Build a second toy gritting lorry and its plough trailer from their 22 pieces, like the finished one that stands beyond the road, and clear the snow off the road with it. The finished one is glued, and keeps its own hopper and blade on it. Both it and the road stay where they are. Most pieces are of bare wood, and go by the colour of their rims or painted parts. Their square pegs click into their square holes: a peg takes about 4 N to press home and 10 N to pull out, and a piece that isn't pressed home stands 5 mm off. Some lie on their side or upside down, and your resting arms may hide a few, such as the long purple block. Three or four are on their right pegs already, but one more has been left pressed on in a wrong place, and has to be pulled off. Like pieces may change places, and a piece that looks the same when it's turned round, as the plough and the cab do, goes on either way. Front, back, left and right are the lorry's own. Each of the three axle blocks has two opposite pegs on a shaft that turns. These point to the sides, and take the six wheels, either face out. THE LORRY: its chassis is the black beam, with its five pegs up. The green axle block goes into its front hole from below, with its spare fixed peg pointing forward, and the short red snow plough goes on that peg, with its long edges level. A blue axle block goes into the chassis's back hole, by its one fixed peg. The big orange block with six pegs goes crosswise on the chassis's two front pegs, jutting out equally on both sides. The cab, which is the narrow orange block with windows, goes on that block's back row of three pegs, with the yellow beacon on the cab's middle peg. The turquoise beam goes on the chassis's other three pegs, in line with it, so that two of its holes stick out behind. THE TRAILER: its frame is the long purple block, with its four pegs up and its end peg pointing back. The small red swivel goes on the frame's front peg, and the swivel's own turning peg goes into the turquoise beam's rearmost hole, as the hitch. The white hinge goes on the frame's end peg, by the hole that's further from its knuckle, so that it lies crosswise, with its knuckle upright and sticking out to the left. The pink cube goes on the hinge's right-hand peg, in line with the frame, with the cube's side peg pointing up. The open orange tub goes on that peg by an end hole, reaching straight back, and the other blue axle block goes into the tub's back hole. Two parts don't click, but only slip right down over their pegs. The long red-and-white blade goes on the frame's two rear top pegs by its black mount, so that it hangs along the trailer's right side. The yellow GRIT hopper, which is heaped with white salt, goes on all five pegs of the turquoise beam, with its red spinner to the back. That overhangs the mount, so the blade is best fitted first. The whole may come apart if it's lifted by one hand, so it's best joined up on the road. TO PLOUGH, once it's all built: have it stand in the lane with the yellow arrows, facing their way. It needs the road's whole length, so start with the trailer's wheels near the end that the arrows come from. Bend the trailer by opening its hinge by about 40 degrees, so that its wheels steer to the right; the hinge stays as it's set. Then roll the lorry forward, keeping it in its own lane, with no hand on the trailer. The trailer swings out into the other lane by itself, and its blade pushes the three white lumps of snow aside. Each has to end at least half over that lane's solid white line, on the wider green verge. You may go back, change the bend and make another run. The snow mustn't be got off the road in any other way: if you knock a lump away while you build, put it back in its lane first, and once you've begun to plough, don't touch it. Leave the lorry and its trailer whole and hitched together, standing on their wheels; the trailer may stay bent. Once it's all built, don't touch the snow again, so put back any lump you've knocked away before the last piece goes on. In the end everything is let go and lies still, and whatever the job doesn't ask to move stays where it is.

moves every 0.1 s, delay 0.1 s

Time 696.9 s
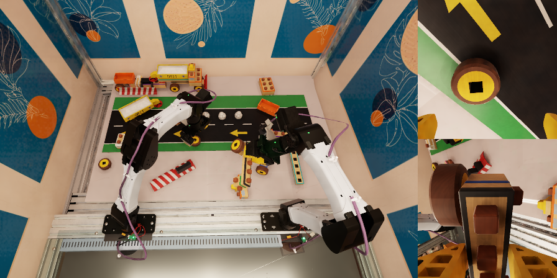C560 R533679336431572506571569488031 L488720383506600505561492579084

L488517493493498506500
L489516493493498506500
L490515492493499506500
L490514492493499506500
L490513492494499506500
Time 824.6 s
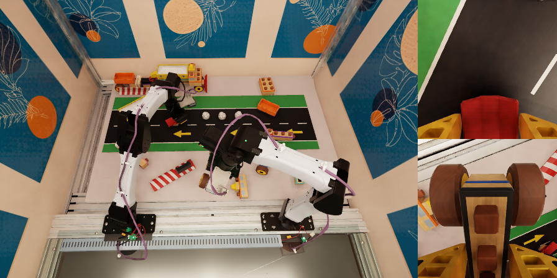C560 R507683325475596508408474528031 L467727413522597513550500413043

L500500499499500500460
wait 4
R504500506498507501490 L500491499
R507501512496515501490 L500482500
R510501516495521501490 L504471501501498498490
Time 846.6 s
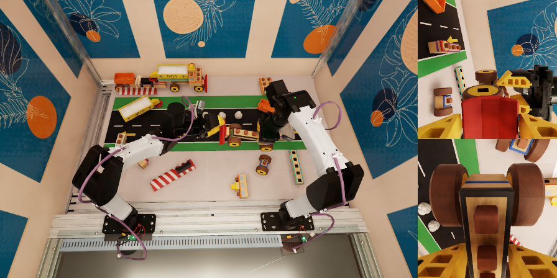C560 R547684360477596512493511401031 L514678370596518523522404484043

L498525495495501504490
L499516491495502503490
R498499501 L501508486496503502490
R498499502 L502499488498503501490
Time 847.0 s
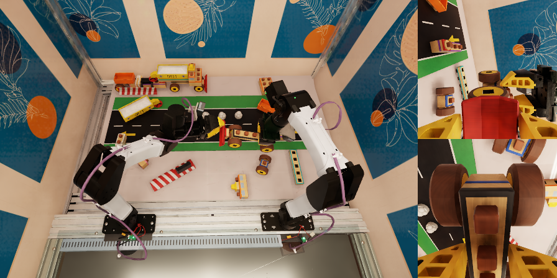C560 R548684359477597511493510401031 L514680370596518523522404485043

R498499502 L503492490499503500490
R498499502 L502489496500501500490
R498499502 L501487502501500499490
R498499502 L500492506501499500490
R498499502 L499496508500498501490
R498499502 L498502507499499502490
R498499502 L497507505498499502490
R497499502 L498509501497500503490
R497499502 L498510496497501503490
R497499502 L499507494497501502490
R497499502 L500503492498502502490
R497499502 L500499493498502501490
R498499502 L501495494499502500490
R498499502 L500495497500501500490
R498499502 L500494500
R498499502 L499496501500500501490
R498499502 L499498503
R498499502 L499501502499500501490
R498499502 L498503501
R498499502 L499501500
R498499502 L499500498
R498499502 L501500498
R498499502 L502501498
R498499502 L502501498
R498499502 L502501499
R498499502 L502501499
R498499502 L502501498
R498499502 L502501498
R498499502 L502501499
R498499502 L502501498
R498499502 L502501498
R498499502 L494499499
R498499502 L487497500
R498499502 L483496500500500500490
R498499501 L480496499
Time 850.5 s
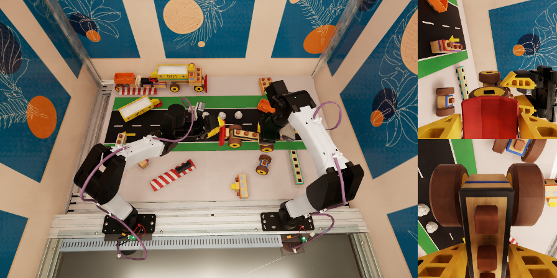C560 R547684360476596512493510401031 L513680371596518523522404485043

L480495496
R504501499 L482493494
R507502499499502497490 L483492493
R510502499499502495490 L483492493
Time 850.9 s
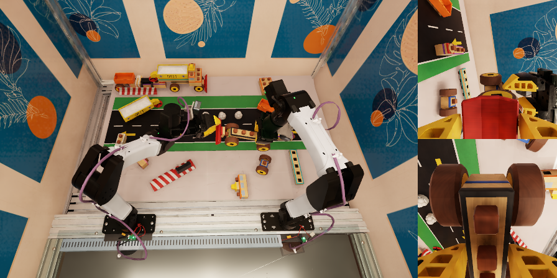C560 R544683360471595512495511401031 L510680372595518524522403486043

R512503499499502494490 L485494492
R514504499499503492490 L485494492
R516504499499503491490 L485495491
R517505499499503491490 L486495491
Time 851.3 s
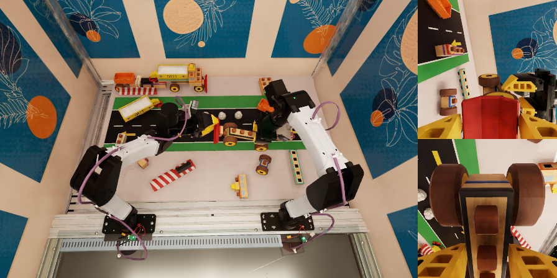C560 R543683360468594511495510401031 L508680372595518525522403486043

R518505500500504491490 L488495492
R519505500500504490490 L490494491
R520505500500504489490 L490494491
R520505500500504489490 L490494491
R520505500500504489490 L490494491
R520505500500504489490 L491494491
R520505500500504489490 L491494491
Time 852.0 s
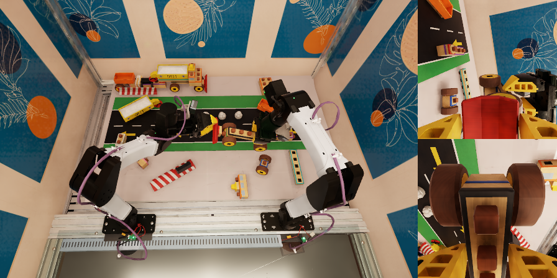C560 R542682360467594511496510401031 L507680372595518524522403486043

R520505500500504490490 L492494493
R520505501500504490490 L493497494
R518505501500504490490 L493498495
R517505501500503491490 L493498495
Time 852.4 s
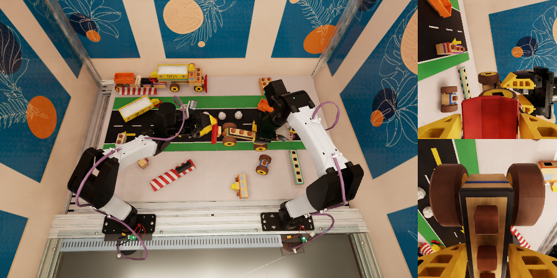C560 R542682360467594511496510401031 L507679371595518524522404485043

R517505501500503491490 L494497495
R517504501500504491490 L494497495
R516504501500503491490 L494497495
R516504501500503491490 L494497495
R517504501500503491490 L494497495
R517504501500504491490 L494497495
R517504501500503491490 L494497495
R517504501500503491490 L494497495
R517504501500503491490 L495497496
